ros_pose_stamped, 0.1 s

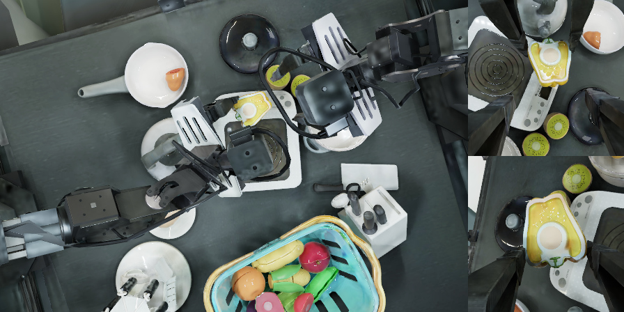R -55 30 150, -41 67 -62, 89 16 -42, 47. L -54 100 204, -5 -65 -76, -95 -20 24, 56. Camera 17 -2 788, -2 1 -100, 29 96 0
right_pose: {position: {x: -0.0545, y: 0.0300, z: 0.1496}, orientation: {x: -0.642, y: -0.630, z: -0.100, w: 0.425}}
right_gripper: {position: 0.0469}
left_pose: {position: {x: -0.0545, y: 0.1000, z: 0.2035}, orientation: {x: 0.754, y: -0.558, z: 0.184, w: 0.296}}
left_gripper: {position: 0.0559}

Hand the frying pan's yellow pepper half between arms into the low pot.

right_pose: {position: {x: -0.0545, y: 0.0298, z: 0.1494}, orientation: {x: -0.641, y: -0.631, z: -0.100, w: 0.425}}
right_gripper: {position: 0.0330}
left_pose: {position: {x: -0.0568, y: 0.0960, z: 0.1886}, orientation: {x: 0.755, y: -0.563, z: 0.180, w: 0.285}}
left_gripper: {position: 0.0564}
